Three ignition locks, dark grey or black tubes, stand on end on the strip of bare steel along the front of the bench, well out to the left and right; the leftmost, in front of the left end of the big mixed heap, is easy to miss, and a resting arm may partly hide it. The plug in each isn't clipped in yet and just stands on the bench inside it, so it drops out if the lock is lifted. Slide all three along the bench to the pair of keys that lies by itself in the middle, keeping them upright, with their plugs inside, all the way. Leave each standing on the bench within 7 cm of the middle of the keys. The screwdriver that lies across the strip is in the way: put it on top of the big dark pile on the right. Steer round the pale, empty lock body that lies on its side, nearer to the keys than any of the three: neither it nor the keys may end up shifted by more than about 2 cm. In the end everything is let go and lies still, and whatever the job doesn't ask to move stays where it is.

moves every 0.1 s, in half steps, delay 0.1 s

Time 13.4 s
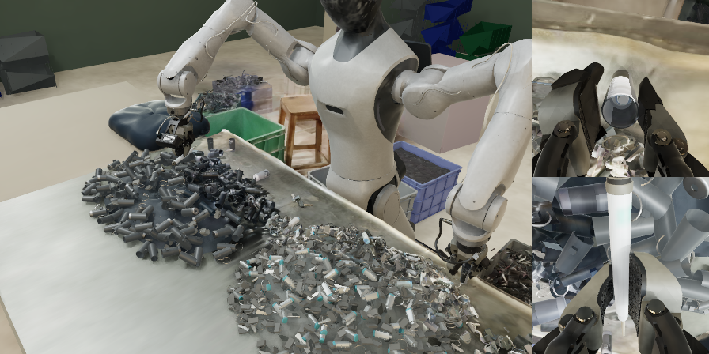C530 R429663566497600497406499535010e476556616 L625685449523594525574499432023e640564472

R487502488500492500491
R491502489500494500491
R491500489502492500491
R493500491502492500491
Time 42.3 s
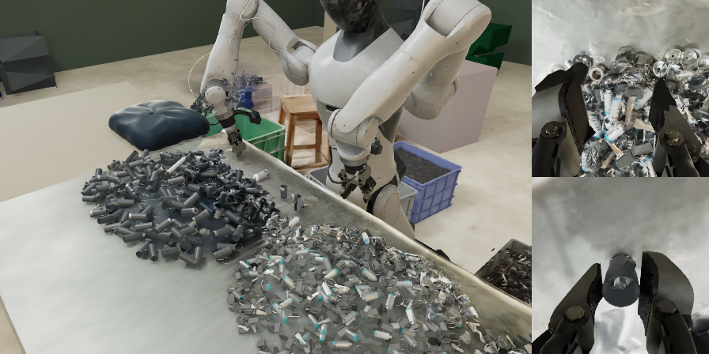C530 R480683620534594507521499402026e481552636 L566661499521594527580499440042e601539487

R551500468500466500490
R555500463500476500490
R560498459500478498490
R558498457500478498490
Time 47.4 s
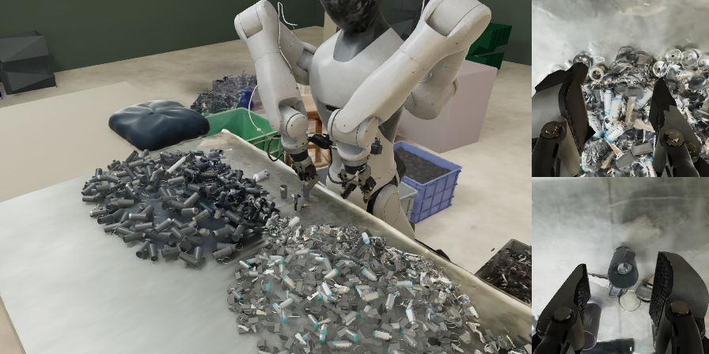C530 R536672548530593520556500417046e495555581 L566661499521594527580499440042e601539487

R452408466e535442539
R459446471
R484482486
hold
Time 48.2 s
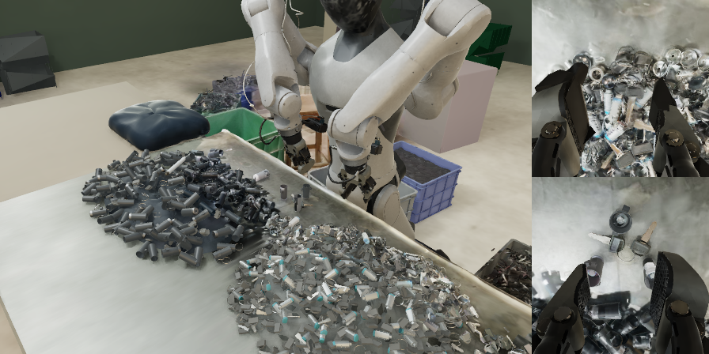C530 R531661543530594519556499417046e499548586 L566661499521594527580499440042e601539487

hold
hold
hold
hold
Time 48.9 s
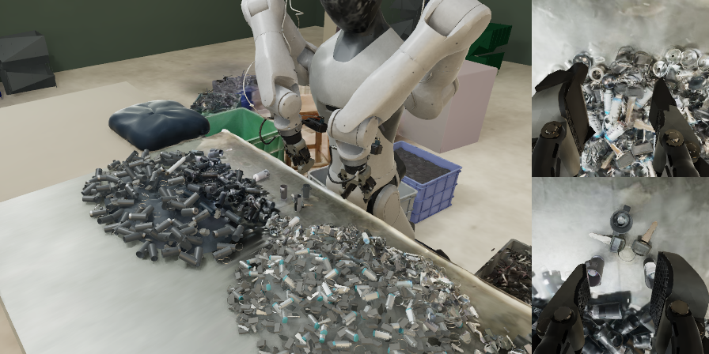C530 R531661543530594519556499417046e499548586 L566661499521594527580499440042e601539487

done
